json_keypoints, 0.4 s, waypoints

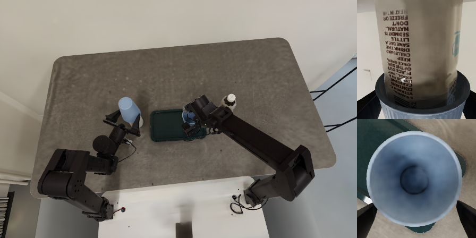R 324 -108 95, 34 18 -92, 50 -87 2, 86. L 384 175 130, 88 -48 -1, 48 88 2, 77. Camera 28 -10 867, 38 -2 -92, -10 -100 -1
{"right": {"points": [283.9, -129.5, 205.9, 297.7, -62.3, 94.0, 351.0, -154.3, 95.8]}, "left": {"points": [278.4, 231.6, 130.7, 406.9, 217.1, 130.9, 361.0, 132.1, 128.9]}}

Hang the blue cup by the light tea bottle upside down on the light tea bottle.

{"right": {"points": [232.6, -159.2, 178.7, 284.7, -66.8, 101.0, 339.6, -159.5, 102.2]}, "left": {"points": [278.4, 231.7, 130.2, 397.4, 199.4, 130.3, 370.5, 149.7, 129.1]}}
